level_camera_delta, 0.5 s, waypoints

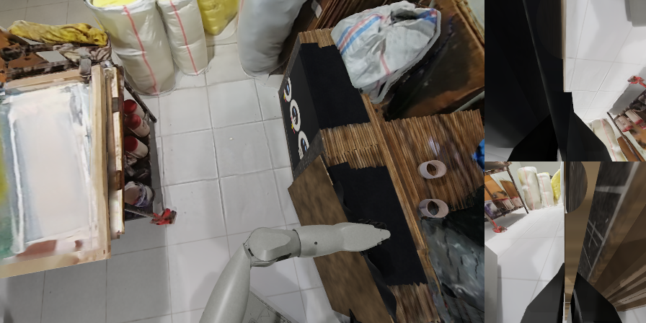R 516 1440 -325, -29 25 92, 96 12 27, 6. L 439 1153 68, -16 98 14, -95 -11 -28, 5. Base. Camera 1716, -3 95 32, 100 3 0

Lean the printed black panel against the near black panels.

R488508495499499502494 L496502492498501505495
